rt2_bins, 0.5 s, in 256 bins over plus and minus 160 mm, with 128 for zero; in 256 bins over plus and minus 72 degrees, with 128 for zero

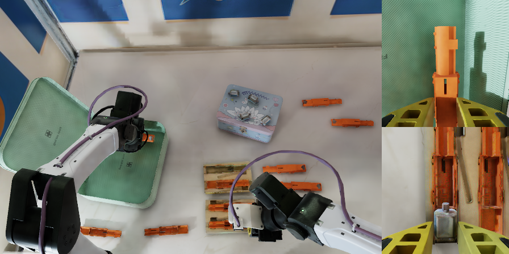R 143 -67 38, 0 43 -90, 100 4 3, 19. L 386 277 55, 37 13 -92, 92 -13 36, 18. Camera 11 7 856, 45 11 -89, 5 -99 -10

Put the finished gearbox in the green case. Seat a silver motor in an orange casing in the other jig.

0 127 126 127 128 128 128 218 129 128 127 128 128 128 244
